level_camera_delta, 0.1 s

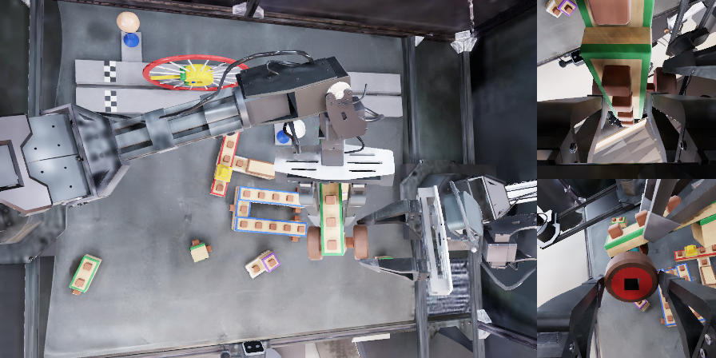R 299 534 -53, -87 49 -3, 17 36 92, 51. L 243 531 -16, 31 69 -66, 90 -44 -4, 31. Camera 870, 27 96 7, 96 -27 0

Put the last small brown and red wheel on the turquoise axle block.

R499498500500500501459 L500500500500500500469
